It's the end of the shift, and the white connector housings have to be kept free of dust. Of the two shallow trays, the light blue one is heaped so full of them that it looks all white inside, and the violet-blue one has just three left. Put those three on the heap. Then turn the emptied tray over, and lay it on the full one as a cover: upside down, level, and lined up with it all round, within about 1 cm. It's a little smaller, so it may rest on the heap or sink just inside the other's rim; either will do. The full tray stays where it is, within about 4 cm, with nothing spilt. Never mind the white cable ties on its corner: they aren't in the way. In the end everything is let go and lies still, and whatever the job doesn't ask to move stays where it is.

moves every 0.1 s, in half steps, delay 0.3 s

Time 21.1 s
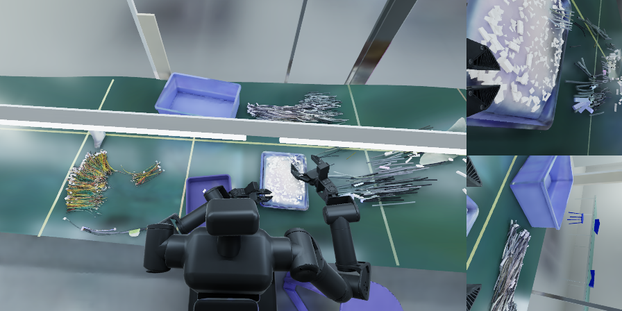C561 R577771398464531588592495540108e599760256 L547824367586547519521499402020e425779304

hold
L492494499499500502508
L483488500500502506508
L463478502498502512508
L449470501498502516500
L437472503500502517500
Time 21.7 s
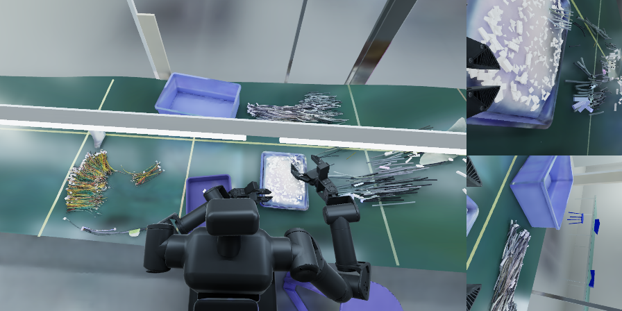C561 R577771398464531588592495540108e599760256 L545823366585549518521499402026e423778304

L432478501498504518500
L448486503497502514500e467480522
L449488505500502513500
L434500500498504516500
